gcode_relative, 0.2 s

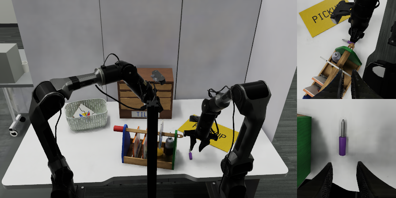R 204 -210 68, 1 18 -98, -2 -98 -18, 32. L 183 -44 294, 17 -54 -82, -95 -31 1, 9. Camera -657 28 870, 84 -3 -54, -4 -100 0

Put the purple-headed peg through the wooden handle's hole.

T1 G91 G1 X0.0 Y0.0 Z0.0 A0.1 B0.2 C-0.1 S32.5
T2 G91 G1 X0.0 Y0.0 Z0.0 A0.0 B0.0 C0.0 S8.5
